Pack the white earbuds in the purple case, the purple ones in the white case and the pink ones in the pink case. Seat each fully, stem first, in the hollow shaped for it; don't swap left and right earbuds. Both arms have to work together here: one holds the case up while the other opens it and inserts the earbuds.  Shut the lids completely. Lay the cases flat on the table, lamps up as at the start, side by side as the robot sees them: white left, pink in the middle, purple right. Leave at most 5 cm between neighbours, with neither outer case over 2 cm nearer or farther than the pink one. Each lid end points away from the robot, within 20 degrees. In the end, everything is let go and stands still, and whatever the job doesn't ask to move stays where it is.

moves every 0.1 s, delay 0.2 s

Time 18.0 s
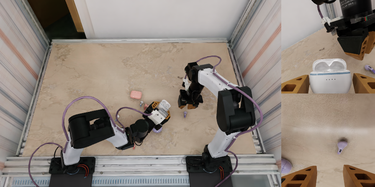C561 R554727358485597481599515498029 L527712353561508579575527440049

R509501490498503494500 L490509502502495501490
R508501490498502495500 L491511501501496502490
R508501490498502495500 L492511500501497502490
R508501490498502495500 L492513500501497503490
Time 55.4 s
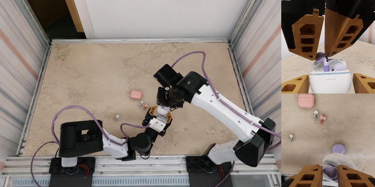C561 R523690347480595525597523494015 L525695341544496590589515457049

R496509497
R496509497
R496510497
R497510498
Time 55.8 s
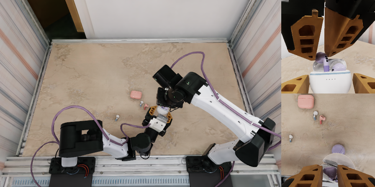C561 R523690347481595526597522494015 L525695341544496590589515457049

R497510498
R496510498
R496509498
R497509498
R497507499
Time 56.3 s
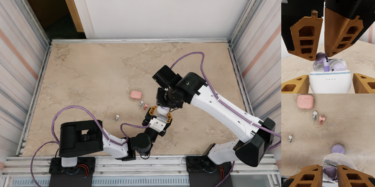C561 R523690347481595526598521493015 L525696341544496590589516457049

R498504500
R498502501
R499501501
hold
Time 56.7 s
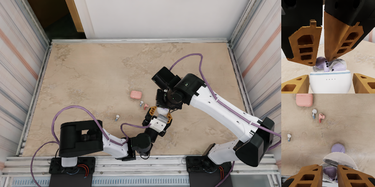C561 R523692346481595525598521494015 L525696341544497590589516457049

R499501501
R499501501
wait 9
R500501500500500500514
R500500500500500500508
hold
R503501501
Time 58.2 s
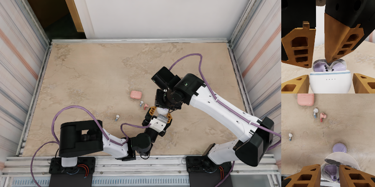C561 R522692346479595524597523494022 L525696341544497590589516458049

R503501501
R503501501
R503501501
R504499502
R505497503
R504497503
R503497502
R504497502
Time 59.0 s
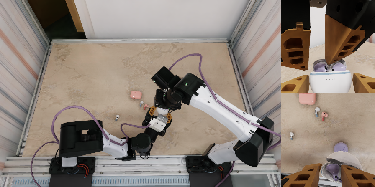C561 R521692346479595524597523494023 L525696341544496590589516458049

R504496502
R504496502
R504496502
R503496502
R502496501
R501496501
R501497501
hold
